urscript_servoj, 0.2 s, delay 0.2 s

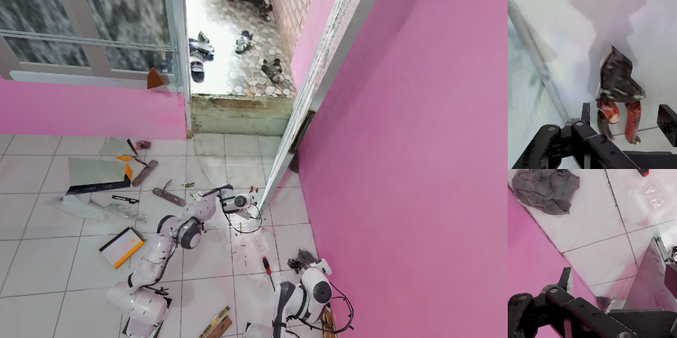R joints -5 -64 -5 -162 -1 127 -11, 349 -358 397, 48 0 -88, -1 100 -1, 87. L joints -5 61 -23 -76 56 160 -52, 774 -39 41, 51 -16 -85, 21 98 -6, 68. Camera 2 2 1565, 56 0 -83, 24 -96 17
servoj([-0.0939, -1.1090, -0.0903, -2.8230, -0.0175, 2.2228, -0.1991]) # right
rq_move(1) # right
servoj([-0.0862, 1.0707, -0.4100, -1.3218, 0.9842, 2.7991, -0.9022]) # left
rq_move(58) # left

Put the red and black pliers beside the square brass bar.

servoj([-0.1002, 1.1361, -0.4141, -1.2388, 0.9687, 2.7814, -0.8687]) # left
